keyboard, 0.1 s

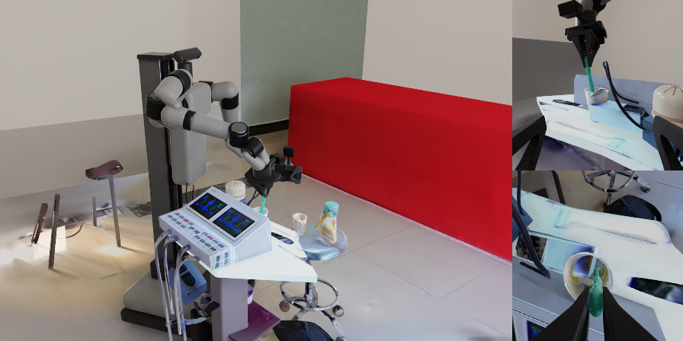R 29 616 1460, 10 91 39, 81 16 -57, 10. L 95 650 1726, -33 -24 -91, -94 0 34, 89. Camera 979, 0 34 94, 100 0 0

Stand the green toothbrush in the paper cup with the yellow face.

R> d2 r1 s1 j1 x10
